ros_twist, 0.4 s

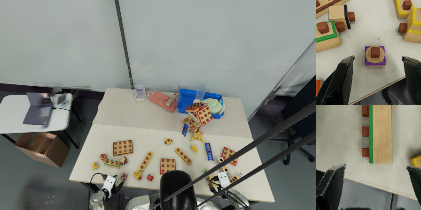R 137 -270 69, 47 11 -87, 22 -97 -1, 67. L 161 272 62, 74 -41 -53, -49 -87 -1, 48. Camera -103 78 1016, 66 -1 -75, 2 -100 3

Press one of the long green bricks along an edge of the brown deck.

right_twist: {linear: {x: 0.029, y: -0.002, z: -0.055}, angular: {x: 0.00, y: 0.00, z: 0.00}}
right_gripper: {position: 0.067}
left_twist: {linear: {x: 0.000, y: 0.000, z: 0.000}, angular: {x: 0.00, y: 0.00, z: 0.00}}
left_gripper: {position: 0.049}
